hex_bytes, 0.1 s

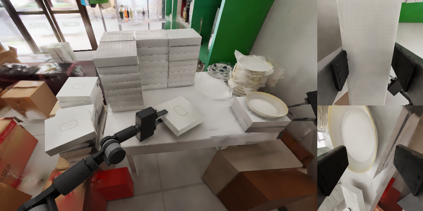R 599 443 417, -21 78 59, 27 62 -73, 55. L 26 528 479, 76 16 63, 12 -99 10, 43. Base. Head 0 44. Camera 614, 0 69 72, 100 0 0

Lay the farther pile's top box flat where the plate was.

8008008008008008005A98017CA807812802807865800800800800800
